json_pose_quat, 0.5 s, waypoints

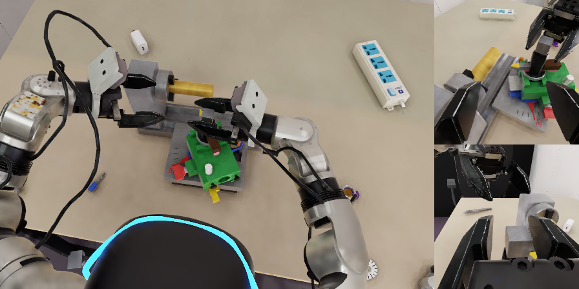R 347 84 201, 0 100 -5, 100 1 3, 37. L 348 162 207, 49 -76 -43, -84 -55 2, 70. Camera 46 -38 710, 44 13 -89, 28 -96 0
{"right": {"position": [0.347, 0.084, 0.201], "rotation": [0.482, -0.504, -0.520, -0.494], "gripper": 0.037}, "left": {"position": [0.348, 0.162, 0.207], "rotation": [0.262, 0.745, -0.397, 0.467], "gripper": 0.070}}

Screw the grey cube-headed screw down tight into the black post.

{"right": {"position": [0.349, 0.074, 0.199], "rotation": [0.510, -0.493, -0.518, -0.478], "gripper": 0.016}}
